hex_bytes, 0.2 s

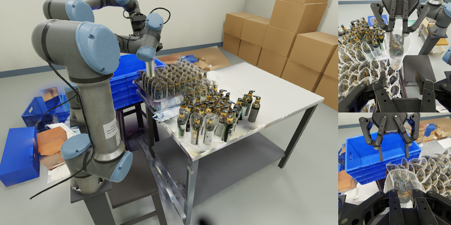R -113 397 1111, -18 69 70, 97 0 24, 23. L -152 400 1190, 26 71 -65, -93 0 -37, 64. Camera 761, 0 59 80, 100 0 0

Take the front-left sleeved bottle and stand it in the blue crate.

87E7B98A7886809795FFE7FD7FC8027F88017FD462
